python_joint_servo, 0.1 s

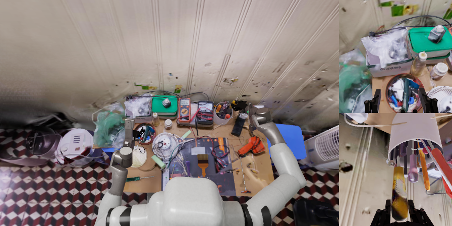R joints 50 56 -55 -67 -132 -32 -23, 622 -372 235, 69 27 -67, -41 91 -6, 32. L joints 8 26 5 -125 -37 57 19, 467 246 252, 80 -9 -59, -13 -99 -2, 70. Camera 34 53 1361, 43 -1 -90, -3 -100 -1
right.servo_j([0.876, 0.985, -0.955, -1.164, -2.303, -0.559, -0.409])
right.gripper.move(0.032)
left.servo_j([0.133, 0.459, 0.093, -2.176, -0.646, 1.000, 0.340])
left.gripper.move(0.070)

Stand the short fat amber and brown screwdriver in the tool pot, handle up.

right.servo_j([0.887, 0.956, -1.024, -1.094, -2.288, -0.495, -0.400])
right.gripper.move(0.028)
